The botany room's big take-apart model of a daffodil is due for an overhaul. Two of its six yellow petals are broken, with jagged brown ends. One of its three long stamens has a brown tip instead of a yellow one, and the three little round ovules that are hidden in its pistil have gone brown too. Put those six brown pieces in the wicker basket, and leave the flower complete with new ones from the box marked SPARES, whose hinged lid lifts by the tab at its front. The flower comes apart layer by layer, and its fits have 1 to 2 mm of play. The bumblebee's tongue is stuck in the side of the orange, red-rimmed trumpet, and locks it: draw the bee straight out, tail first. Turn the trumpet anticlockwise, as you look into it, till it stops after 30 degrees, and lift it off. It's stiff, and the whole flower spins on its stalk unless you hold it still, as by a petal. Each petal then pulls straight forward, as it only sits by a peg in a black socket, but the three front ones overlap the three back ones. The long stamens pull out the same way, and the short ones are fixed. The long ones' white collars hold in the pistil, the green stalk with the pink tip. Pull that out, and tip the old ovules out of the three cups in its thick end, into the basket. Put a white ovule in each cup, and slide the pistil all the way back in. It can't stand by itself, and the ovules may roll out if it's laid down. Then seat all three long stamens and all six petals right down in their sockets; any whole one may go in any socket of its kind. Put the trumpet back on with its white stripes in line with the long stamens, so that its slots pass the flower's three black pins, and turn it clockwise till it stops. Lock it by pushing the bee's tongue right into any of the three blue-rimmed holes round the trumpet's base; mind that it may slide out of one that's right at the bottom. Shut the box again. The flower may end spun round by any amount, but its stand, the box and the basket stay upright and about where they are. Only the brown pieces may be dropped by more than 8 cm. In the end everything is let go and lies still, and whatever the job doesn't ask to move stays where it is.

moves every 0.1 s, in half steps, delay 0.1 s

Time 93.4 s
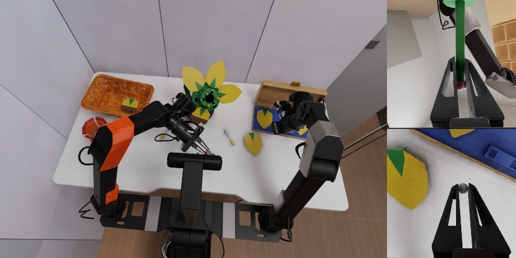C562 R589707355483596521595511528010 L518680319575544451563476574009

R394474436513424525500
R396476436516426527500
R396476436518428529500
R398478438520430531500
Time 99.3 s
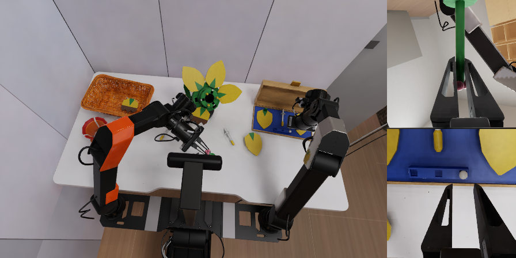C562 R614709362505597524598499482022 L518680319575544451563476574009

R506502500
R504502498
R504500498
R504500498
R504500498
hold
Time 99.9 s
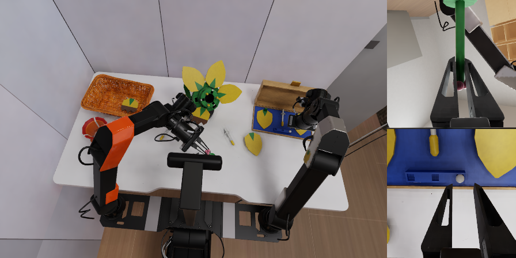C562 R614709362505597523598499481022 L518680319575544451563476574009

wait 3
R498510500
R494520500
R494530500
R494536500
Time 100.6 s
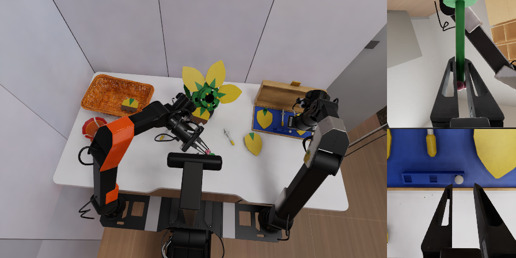C562 R615712362506597523598499480022 L518680319575544451563476574009

R494532502
R494526502
R494514502
R494506502
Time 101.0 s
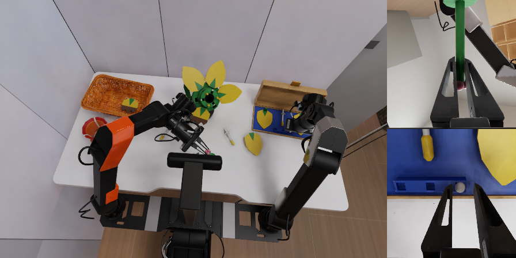C562 R615717362506597523598499479022 L518680319575544451563476574009

R496502502500498500486
R496502502502498500486
R496502502500498500493
hold
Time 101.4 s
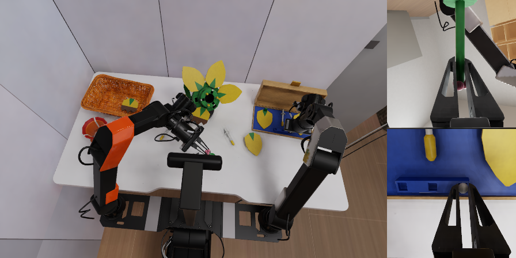C562 R614717362505597523598499480010 L518680319575544451563476574009

hold
hold
R500484500
R500466500
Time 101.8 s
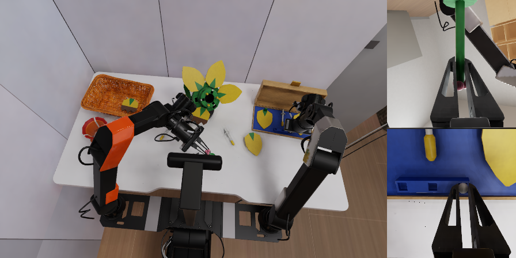C562 R614717362505597523598499480010 L518680319575544451563476574009

R500454502
R500452502
R500470502
R500486500
